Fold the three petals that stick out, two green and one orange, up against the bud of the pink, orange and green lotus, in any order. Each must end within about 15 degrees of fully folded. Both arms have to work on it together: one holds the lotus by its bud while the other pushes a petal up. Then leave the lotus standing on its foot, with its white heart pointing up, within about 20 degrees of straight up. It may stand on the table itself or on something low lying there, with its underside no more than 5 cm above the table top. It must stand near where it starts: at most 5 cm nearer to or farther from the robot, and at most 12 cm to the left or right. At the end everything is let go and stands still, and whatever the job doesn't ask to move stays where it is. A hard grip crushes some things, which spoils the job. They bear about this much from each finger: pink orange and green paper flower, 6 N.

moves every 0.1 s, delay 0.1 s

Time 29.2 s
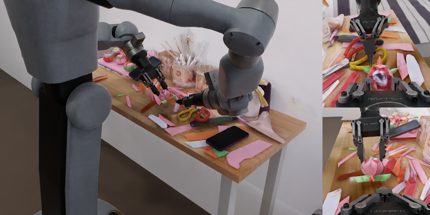C530 R509655535446545571580500560000e542553425 L500654540556553436421512440035e370609574

L498516503495500490500
L499514502496500492500
L500510501497500494500
L499509501499499497500
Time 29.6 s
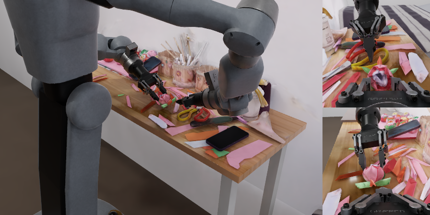C530 R509655535446545571580500560000e542553425 L500659540562541433422518440035e367611570

L499508501
L499506500
L500503501500501500513
L500501500500501500513
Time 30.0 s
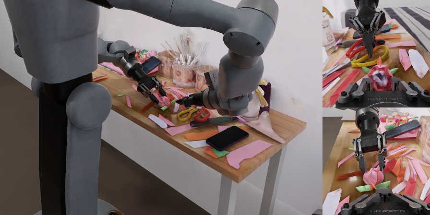C530 R509655535446545571580500560000e542553425 L500661540563540433423519439037e367611569

L500500500500500500510
hold
hold
hold
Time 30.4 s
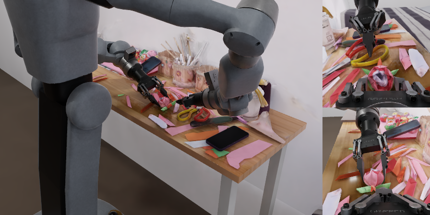C530 R509655535446545571580500560000e542553425 L500661541563540433423519439047e367611569

hold
L502502498
L503503496
L502503497
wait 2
